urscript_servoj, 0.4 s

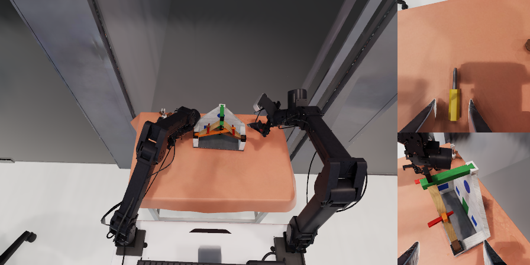R joints 4 95 79 -37 -44 -45, 410 -166 239, 37 70 -61, 88 -47 0, 60. L joints -24 145 115 -65 -39 -103, 460 213 12, 15 61 -78, 97 -24 0, 33. Camera -172 36 991, 57 2 -82, 3 -100 0
servoj([0.0633, 1.6567, 1.3822, -0.6456, -0.7597, -0.7844]) # right
rq_move(70) # right
servoj([-0.4117, 2.5262, 2.0075, -1.1417, -0.6820, -1.7988]) # left
rq_move(153) # left

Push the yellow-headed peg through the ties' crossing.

rq_move(68) # right
servoj([-0.4129, 2.5329, 2.0138, -1.1380, -0.6839, -1.8004]) # left
rq_move(255) # left
